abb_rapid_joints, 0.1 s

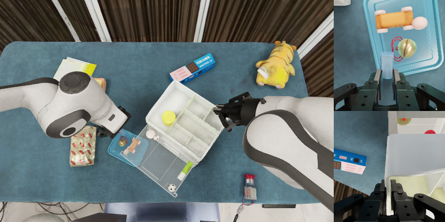R joints 45 -33 -43 -162 28 158 56, 432 -153 242, 34 54 -77, -85 53 1, 5. L joints 84 43 -81 -149 59 135 32, 399 190 67, -6 -10 -99, -84 54 0, 12. Camera 192 -17 845, 35 3 -94, 7 -100 -1
T_ROB_R: MoveAbsJ [44.7,-32.8,-42.8,-161.7,27.5,157.8,56.0], vmax, fine, tool0;
T_ROB_R: g_MoveTo 5.0;
T_ROB_L: MoveAbsJ [84.2,43.2,-80.6,-148.8,58.5,135.0,32.2], vmax, fine, tool0;
T_ROB_L: g_MoveTo 12.3;

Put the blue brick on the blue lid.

T_ROB_R: MoveAbsJ [44.3,-32.6,-42.5,-162.0,27.6,158.8,56.5], vmax, fine, tool0;
T_ROB_R: g_MoveTo 0.0;
T_ROB_L: MoveAbsJ [83.6,42.1,-80.3,-148.4,58.4,135.2,32.7], vmax, fine, tool0;
T_ROB_L: g_MoveTo 0.5;
